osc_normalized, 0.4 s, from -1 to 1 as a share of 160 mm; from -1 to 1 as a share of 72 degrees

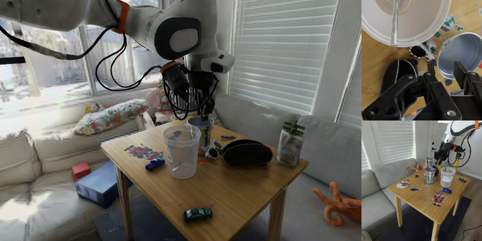R 612 -55 173, 26 15 -95, 45 85 26, 33. Camera 132 -453 413, 64 67 -39, 72 -70 -2

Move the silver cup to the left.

[0.084, 0.041, -0.292, -0.003, -0.004, -0.001, 0.22]
